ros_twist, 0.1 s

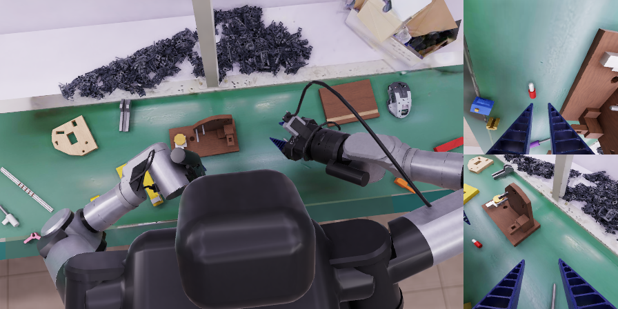R 338 -171 136, 48 61 -63, 78 -62 0, 51. L 248 50 66, 6 -22 -97, 98 22 1, 23. Camera 82 -11 1159, 20 -2 -98, -11 -99 0

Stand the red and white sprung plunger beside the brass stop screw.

right_twist: {linear: {x: 0.000, y: 0.000, z: 0.000}, angular: {x: 0.00, y: 0.00, z: 0.00}}
right_gripper: {position: 0.050}
left_twist: {linear: {x: -0.028, y: -0.017, z: 0.000}, angular: {x: -0.02, y: -0.03, z: 0.13}}
left_gripper: {position: 0.023}
